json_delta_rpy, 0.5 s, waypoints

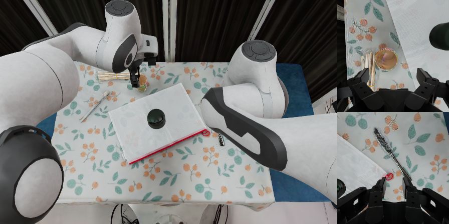R 495 -151 167, -1 -1 -100, -44 -90 1, 30. L 651 161 134, 2 0 -100, -100 -9 -2, 85. Camera 200 31 873, 38 1 -93, 2 -100 0

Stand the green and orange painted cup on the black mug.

{"right": {"position": {"x": 0.1, "y": 0.0, "z": -0.1}}, "left": {"position": {"x": 15.7, "y": -2.7, "z": -32.0}, "rotation": {"roll": -0.2, "pitch": 1.0, "yaw": -1.6}}}
